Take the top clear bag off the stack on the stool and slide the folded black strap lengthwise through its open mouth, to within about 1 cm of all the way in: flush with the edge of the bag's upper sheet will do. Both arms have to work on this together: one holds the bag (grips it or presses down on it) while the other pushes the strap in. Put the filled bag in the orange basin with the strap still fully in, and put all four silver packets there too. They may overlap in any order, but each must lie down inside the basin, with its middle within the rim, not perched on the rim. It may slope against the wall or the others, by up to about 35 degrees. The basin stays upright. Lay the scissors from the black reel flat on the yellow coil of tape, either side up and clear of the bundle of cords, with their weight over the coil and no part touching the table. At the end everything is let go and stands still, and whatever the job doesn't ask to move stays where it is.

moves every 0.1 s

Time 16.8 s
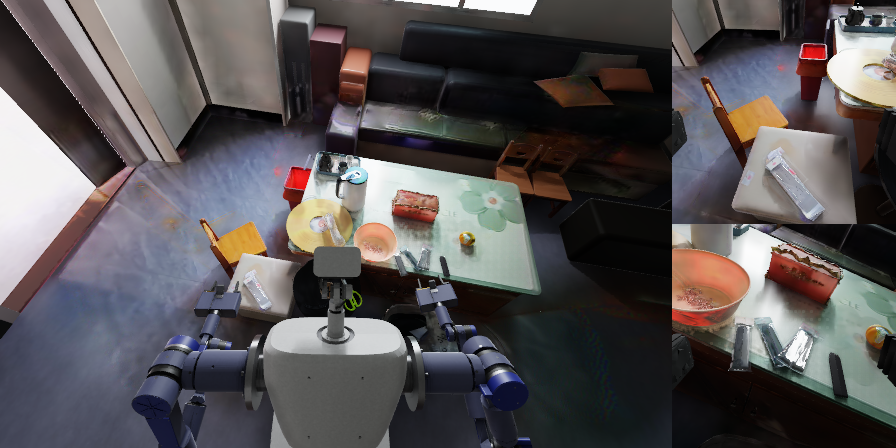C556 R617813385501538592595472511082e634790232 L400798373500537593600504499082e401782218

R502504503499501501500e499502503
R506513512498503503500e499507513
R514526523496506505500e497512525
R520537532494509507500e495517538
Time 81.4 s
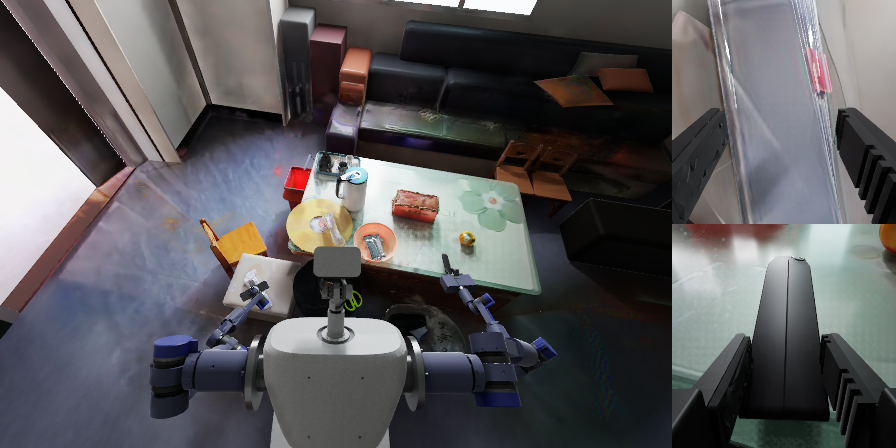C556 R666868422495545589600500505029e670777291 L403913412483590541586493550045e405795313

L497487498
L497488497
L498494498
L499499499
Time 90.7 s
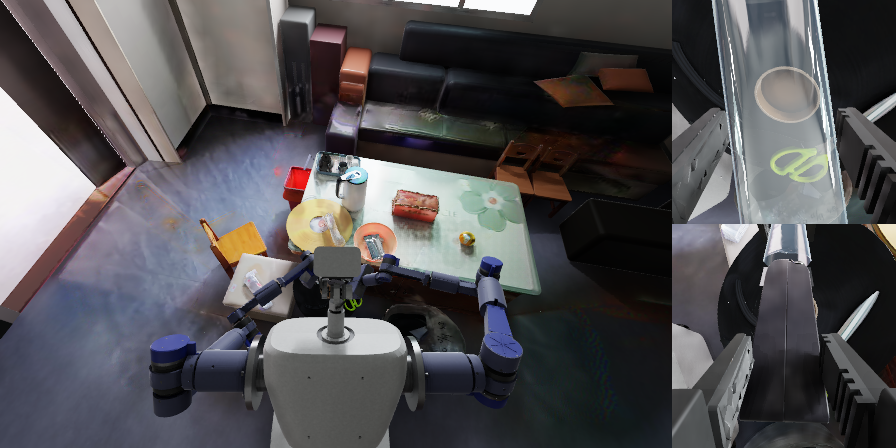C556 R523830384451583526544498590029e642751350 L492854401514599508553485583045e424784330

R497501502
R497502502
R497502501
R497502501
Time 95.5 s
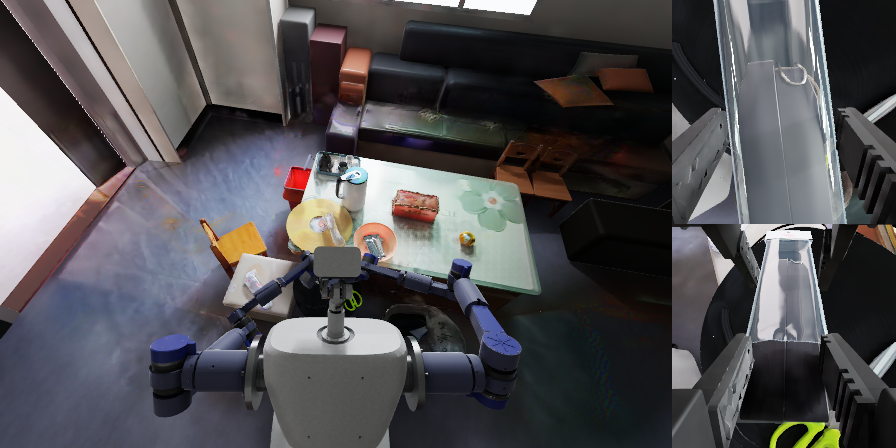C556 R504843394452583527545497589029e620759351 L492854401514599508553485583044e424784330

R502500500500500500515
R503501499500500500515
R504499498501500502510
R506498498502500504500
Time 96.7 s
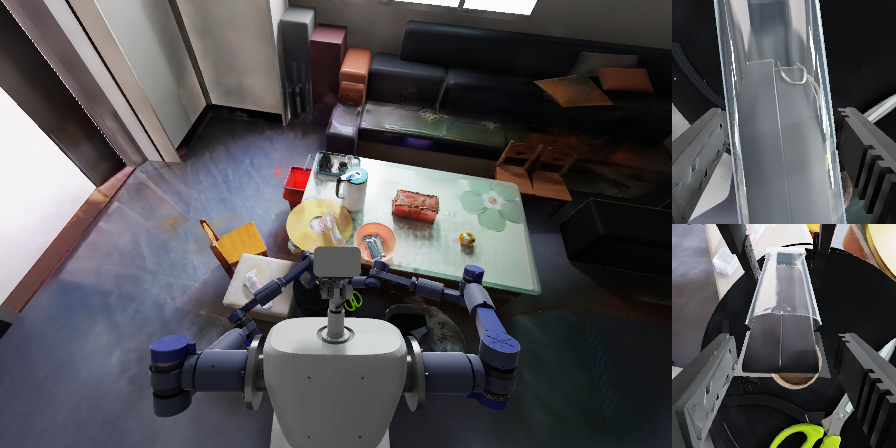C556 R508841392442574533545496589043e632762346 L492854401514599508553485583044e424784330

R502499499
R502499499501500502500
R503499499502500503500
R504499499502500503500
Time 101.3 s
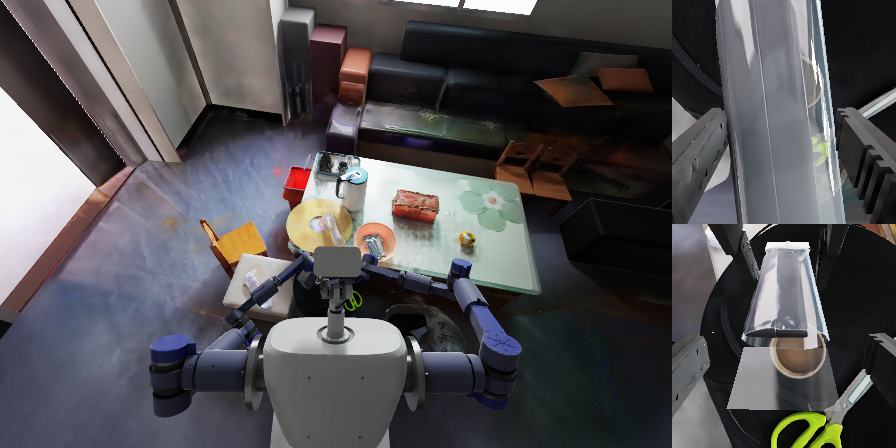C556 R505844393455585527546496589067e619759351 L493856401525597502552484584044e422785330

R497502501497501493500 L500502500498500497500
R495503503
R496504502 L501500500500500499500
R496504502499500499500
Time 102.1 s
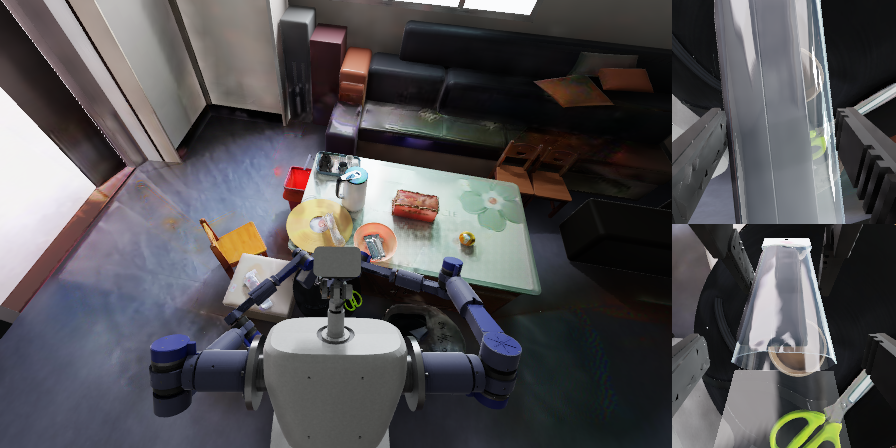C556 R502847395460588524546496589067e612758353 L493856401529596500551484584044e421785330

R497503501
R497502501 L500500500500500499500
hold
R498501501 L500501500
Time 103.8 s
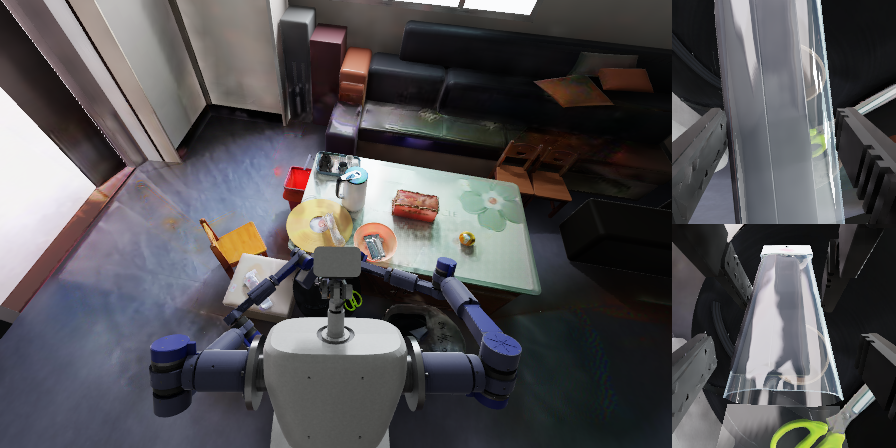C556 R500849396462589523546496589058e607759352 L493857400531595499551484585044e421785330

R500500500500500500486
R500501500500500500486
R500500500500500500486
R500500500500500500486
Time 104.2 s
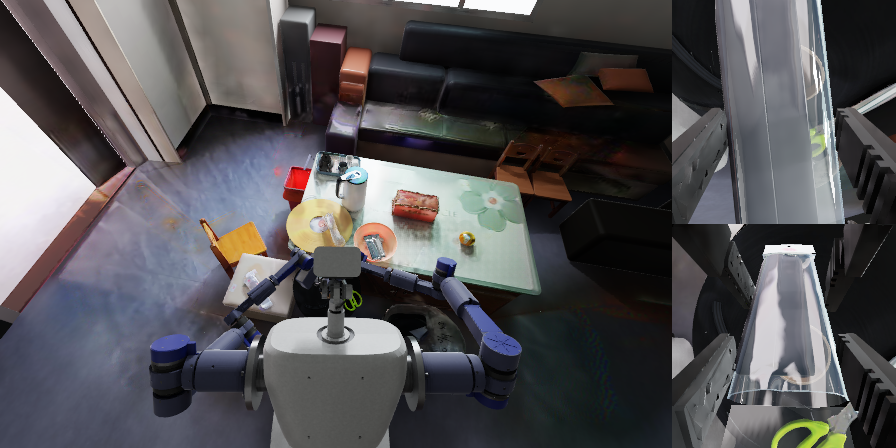C556 R499849396462590523546497589043e607759352 L493857401531595499551484585044e421785330

R500500500500500500486
R500500500500500500493
R500500500500500500493
R500500500500500500493
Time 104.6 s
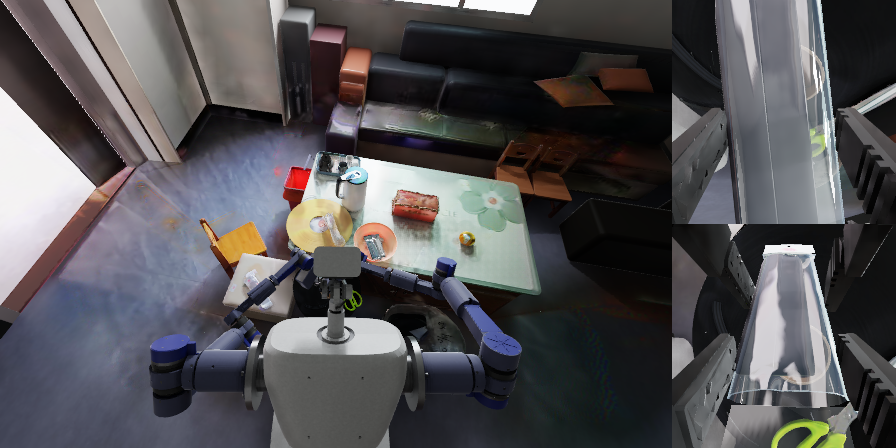C556 R499849396462590523546497589042e607759352 L493857401531595499551484585044e421785330

hold
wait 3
L500500500500500500514
L500500500500500500512
L500500500500500500505
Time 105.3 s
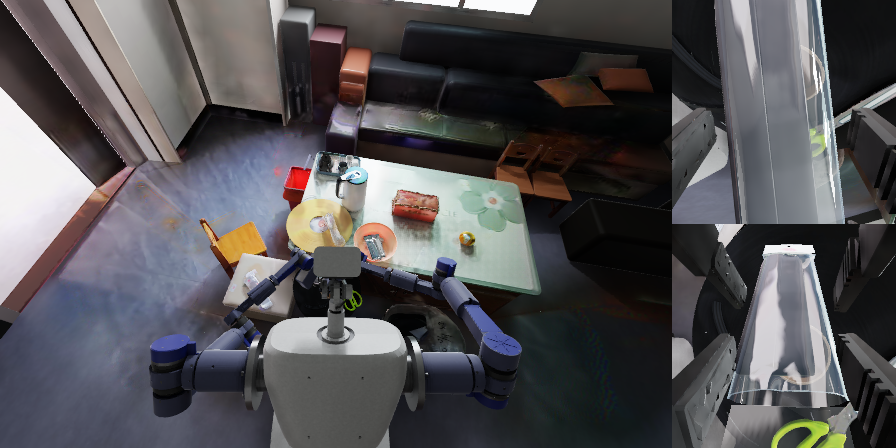C556 R499849396462590523546497589042e607759352 L493857401531595499551484585056e421785330

hold
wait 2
L498494500
L497488500
L496487501
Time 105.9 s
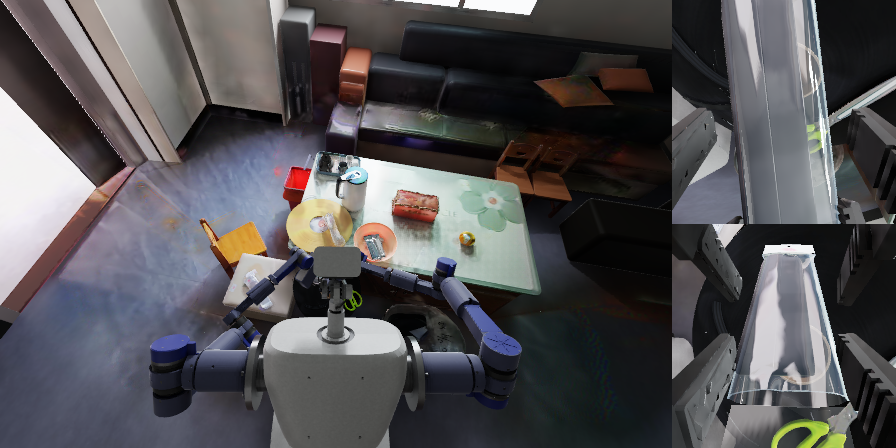C556 R499849396462590523546497589042e607759352 L492854401531595499551484584056e420785330

L495487501
L495487501
L496487500
L495487500
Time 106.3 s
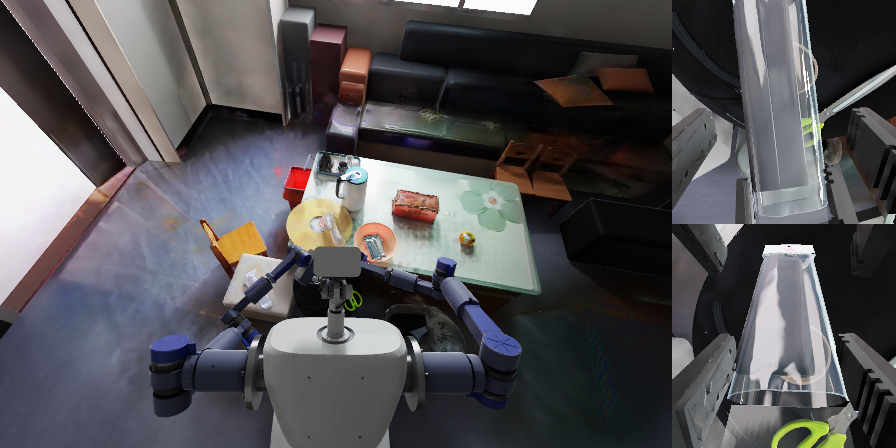C556 R499849396462590523546497589042e607759352 L491848401531595499551484584056e418785330

L495487501
L497493501
L499498500
hold
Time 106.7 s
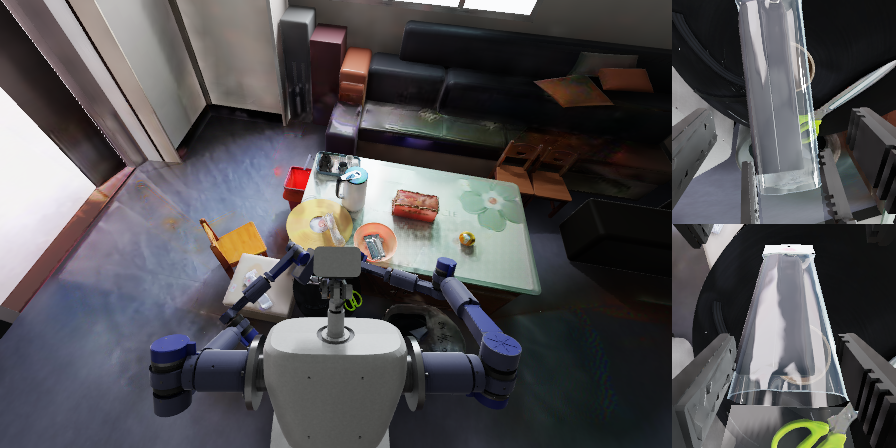C556 R499849396462590523546497589042e607759352 L490846401531595499551484584056e417785331

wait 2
R505500506501502500490e503499501
R519500522504506502490e514495503
R537498541507511504490e529491505
R555495556509515505490e541486506
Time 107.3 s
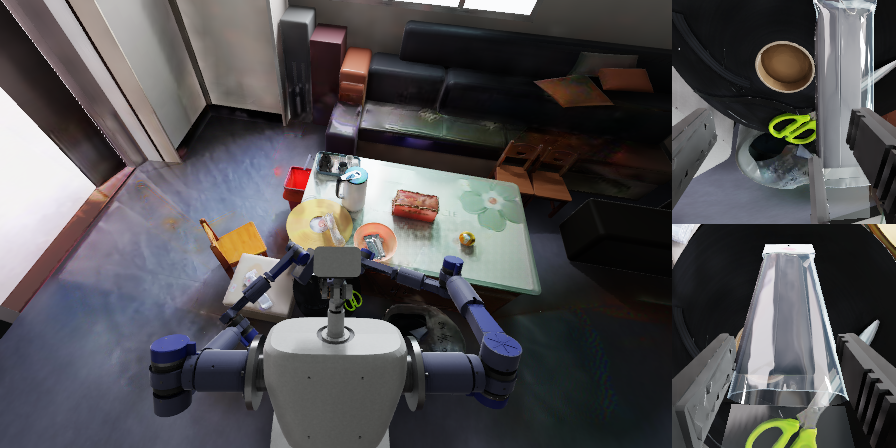C556 R510849408462586534557493582042e615756353 L490846401531595499551484584056e417785331

R567490563510517507490e549481505
R576484563511517509490e555476503
R580478557511516511490e558473499
R578475547509514512490e556473495
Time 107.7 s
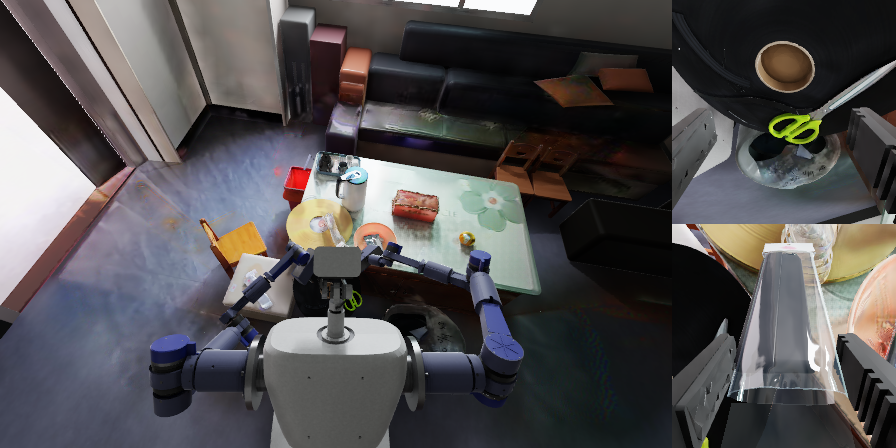C556 R542842432461574555577493564042e637747354 L490846401531595499551484584056e417785331

R572475536507511511490e550474492
R561477526505508510490e542476491
R546481516503506508490e532481491
R528488508502503504490e519489494
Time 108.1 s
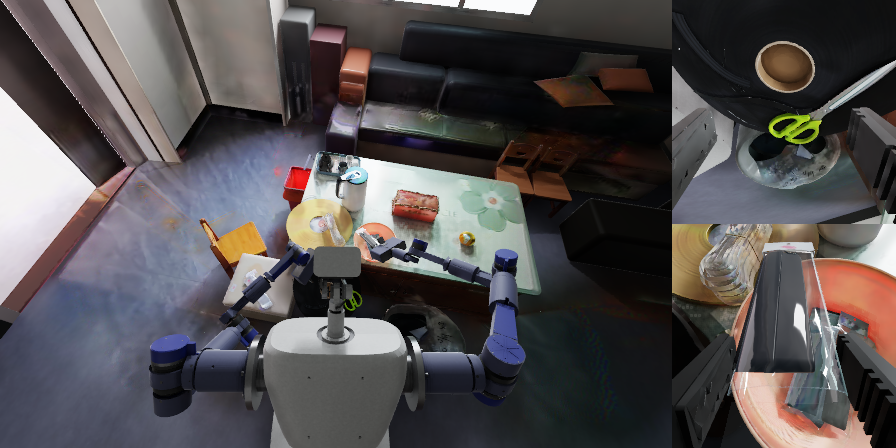C556 R565833441459564565584499554042e653738350 L490846401531595499551484584056e417785331

R511496503e507496498
R502499501
hold
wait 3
R501507504500501501490e497507499
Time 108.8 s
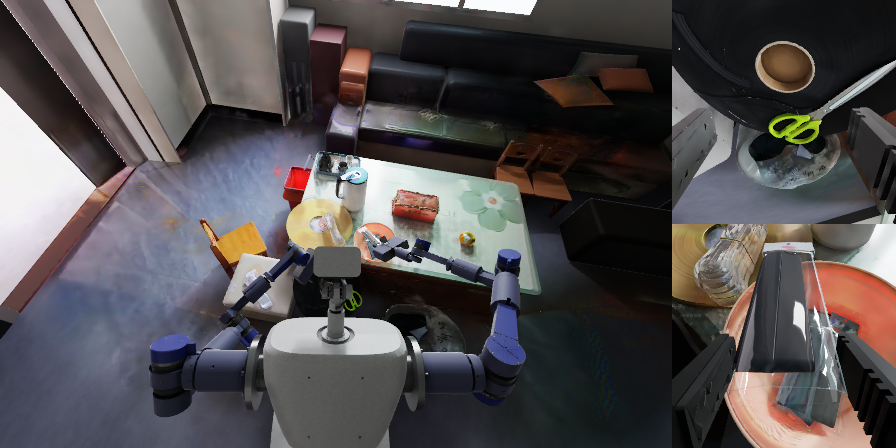C556 R566832442459563565584500554042e653739350 L490846401531595499551484584056e417785331

R505526514502503502490e488522498
R511548518503504503490e478536495
R515563511502503502490e474543492
R515563502500502502490e475540489
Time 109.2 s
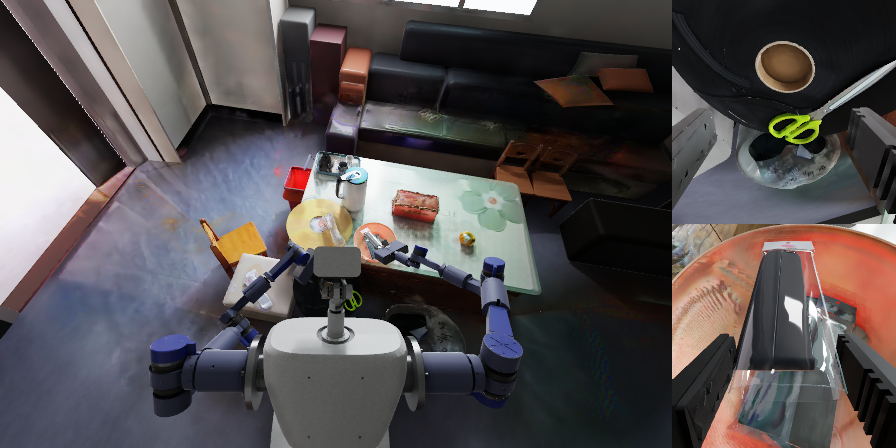C556 R572852448460560569587501550042e646751348 L490846401531595499551484584056e417785331

R510545496e482528491
R503519496e493512496
R499504499
R500500500
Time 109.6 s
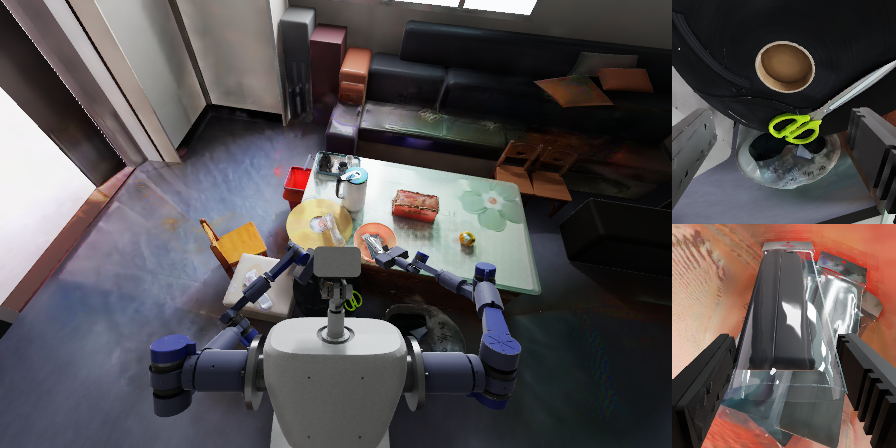C556 R573861447459560569587502549042e642757346 L490846401531595499551484584056e417785331

hold
hold
hold
R500500500500501500516
R500500500500501500516
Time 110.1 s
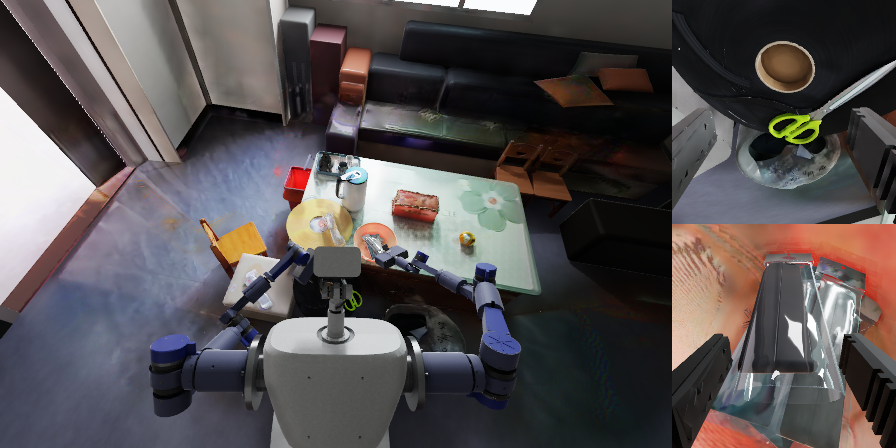C556 R573860447460559570587502549052e642757346 L490846401531595499551484584056e417785331

R500500499500500500510
hold
hold
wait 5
R498498499e501499500
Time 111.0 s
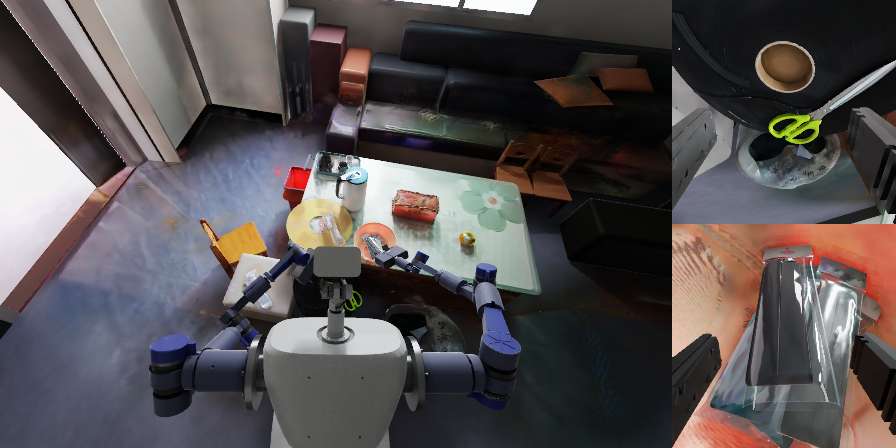C556 R573860447460559570587502549057e643757345 L490846401531595499551484584056e417785331

R494492495498500500500e507496499
R491482490e515493498
R490472486497501500500e521491495
R490462485e525489494
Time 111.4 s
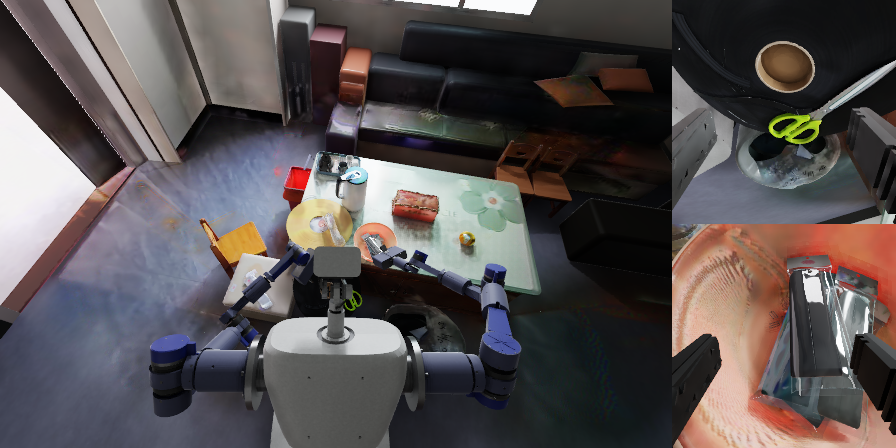C556 R568852441460562567587503549057e649754344 L490846401531595499551484584056e417785331

R492456484499501499500e526487493
R495454485501501498500e524488492
R498455487502502499500e521489492
R500463490e517491494
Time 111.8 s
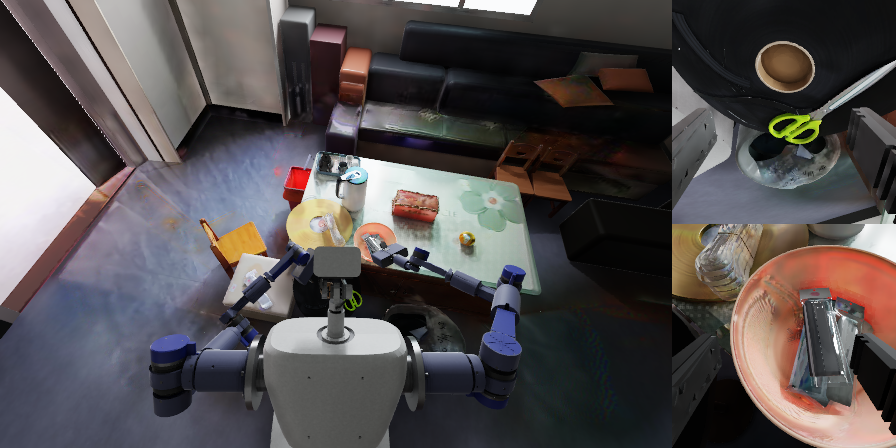C556 R566833435462562568588501547057e658750341 L490846401531595499551484584056e417785331

R500477494501501499500e510494496
R501491498e504497499
R500498499
hold
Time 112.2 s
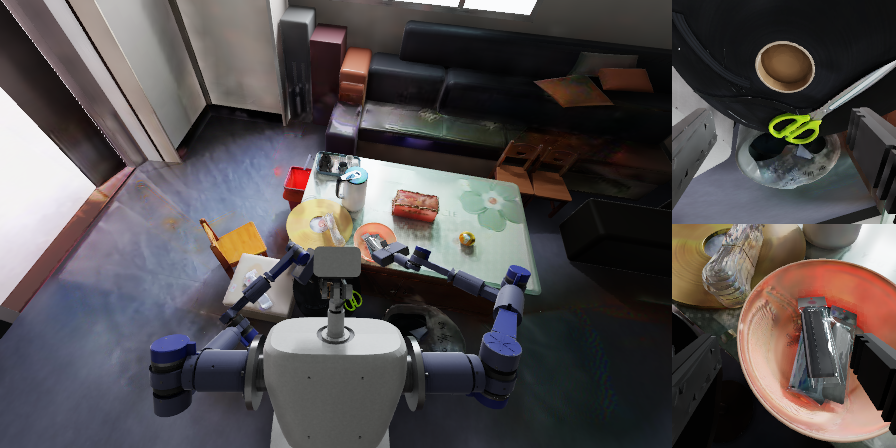C556 R566829434463562569588500547057e660749340 L490846401531595499551484584056e417785331

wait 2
R497506497e498505499
R489521487499499498500e491518496
R478540474498499495500e481534491
R469554461497500494500e471548484
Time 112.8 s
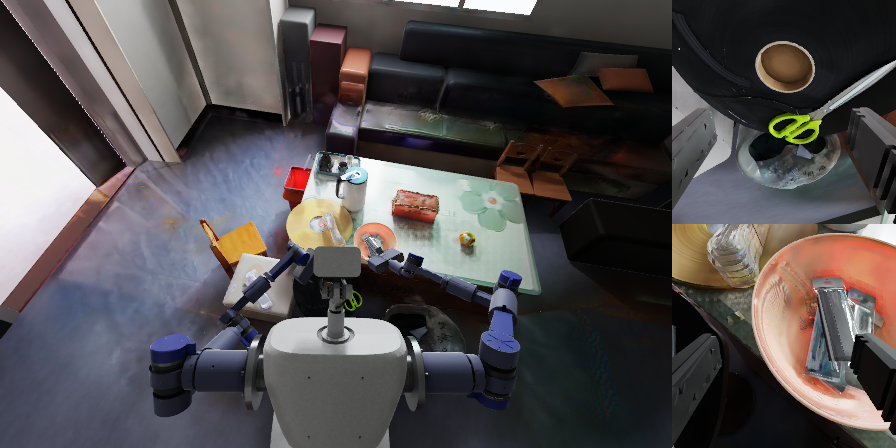C556 R560840427466565568588496547057e654759337 L490846401531595499551484584056e417785331

R463561450497501494500e465557475
R462562442497502494500e460560465
R463558436496504493500e457559456
R468551435496506494500e456553450
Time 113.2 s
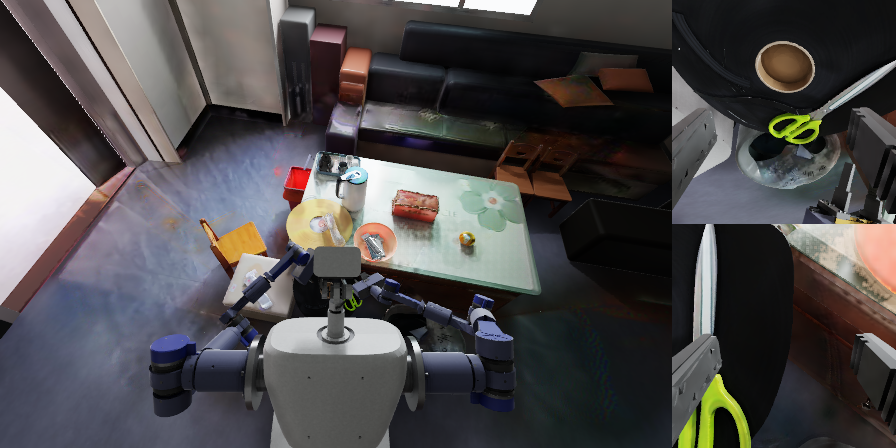C556 R545865404476571566589490543057e638782322 L490846401531595499551484584056e417785331

R474541439496507495500e459544448
R481533445496507495500e464533452
R487523457497506496500e472523461
R493513474498504498500e483513476
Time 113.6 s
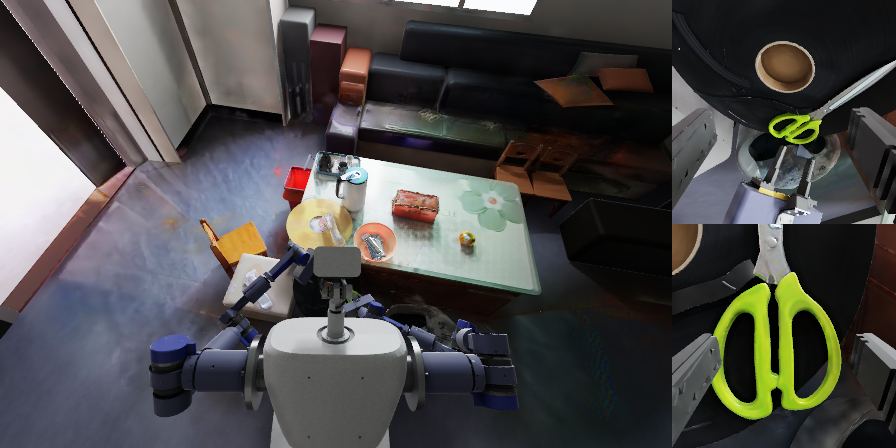C556 R538877384486575565592486536057e625795305 L490846401531595499551484584056e417785331

R497505490e493504491
R499501498
hold
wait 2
R499502501500500500493
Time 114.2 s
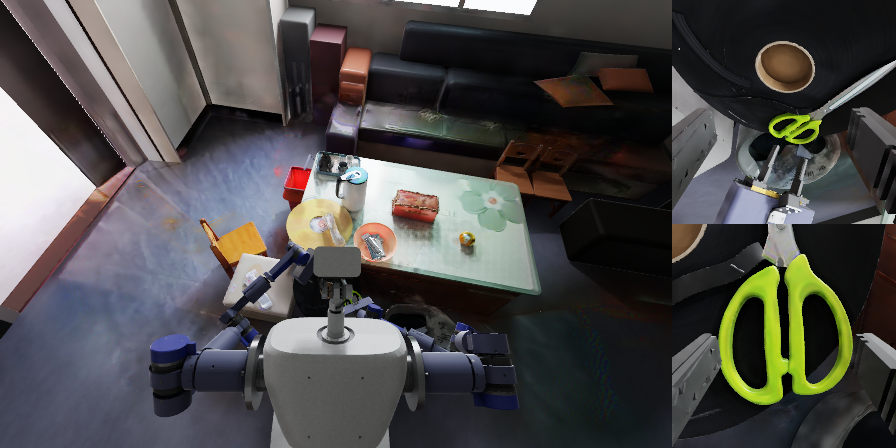C556 R537878382487576564593486535055e623796303 L490846401531595499551484584056e417785331

R498505501500499500493
R498505501500499500492
R498504502500500500495
R498504502
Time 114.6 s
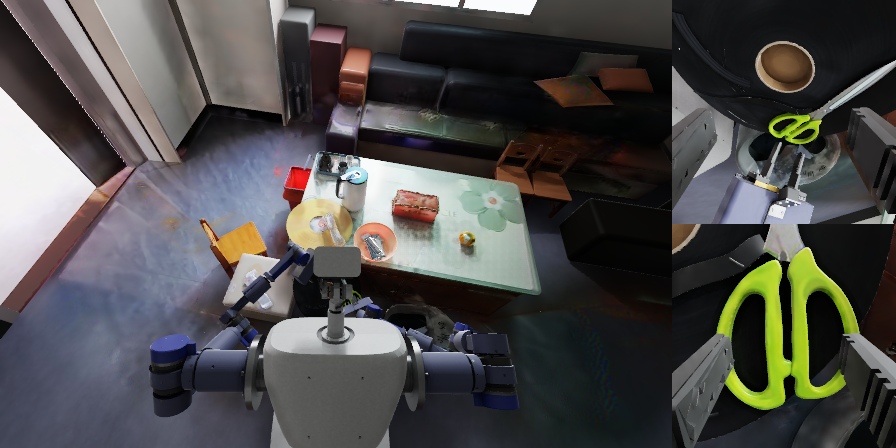C556 R537880383487576564592485535046e622796303 L490846401531595499551484584056e417785331

R498503501
R499503501
R500503501
R500503501
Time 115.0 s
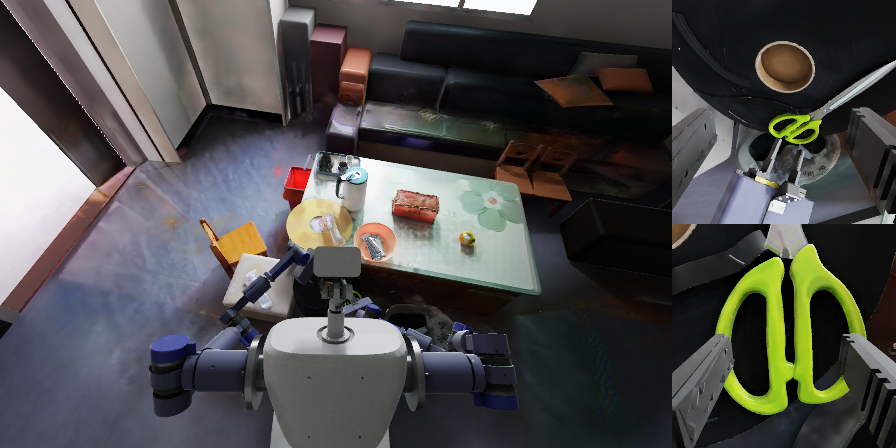C556 R537881383487576564592485535046e621796304 L490846401531595499551484584056e417785331

R500503501
R500504502
R500503502
R499502501
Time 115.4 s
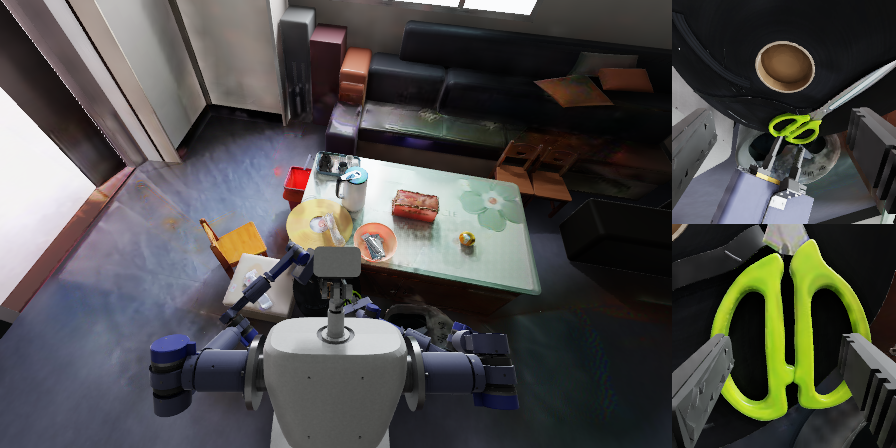C556 R537883384487576564592485535046e620796304 L490846401531595499551484584056e417785331

R499503501
R500504501
R500503502
R500502501
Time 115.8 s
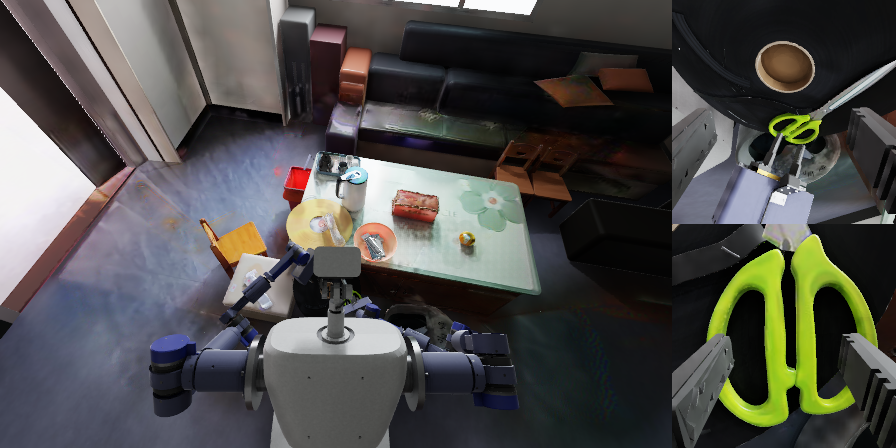C556 R537884384487576564592485535046e620796304 L490846401531595499551484584056e417785331

hold
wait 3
R500503502
R500505502
R500504502
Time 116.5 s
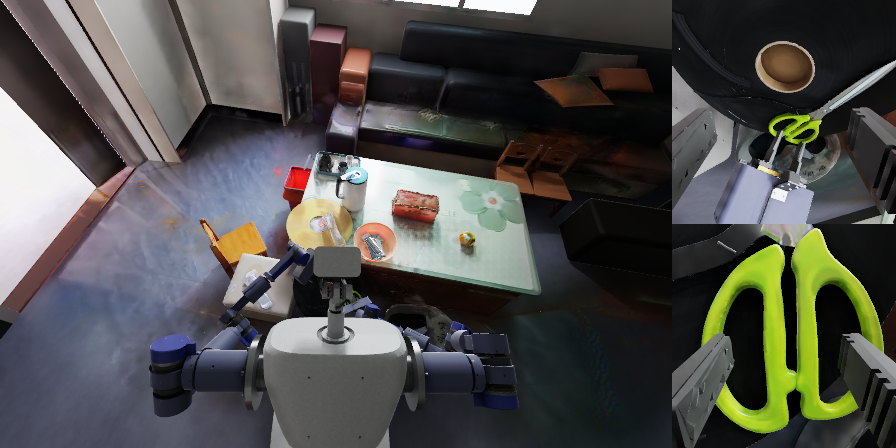C556 R537885385487576564592485535046e619796304 L490846401531595499551484584056e417785331

R500503502
R500503502
R500503502
R500503502
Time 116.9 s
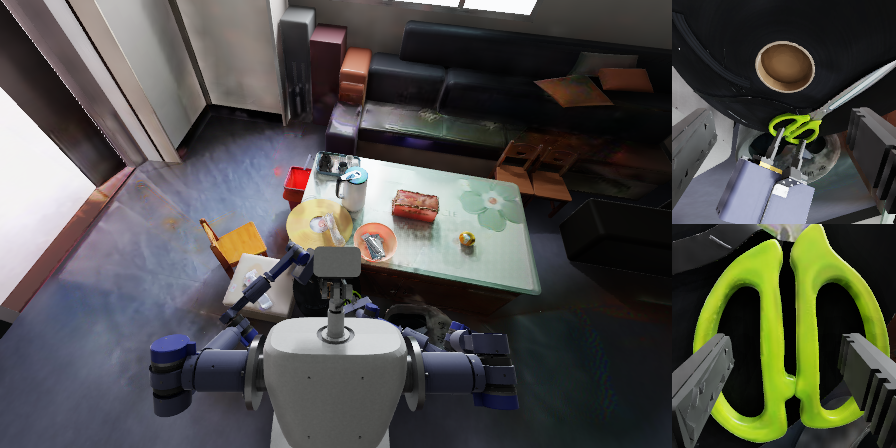C556 R537887386487576564592485535046e618796304 L490846401531595499551484584056e417785331

R500504501
R500504501
R499502501
R499501501
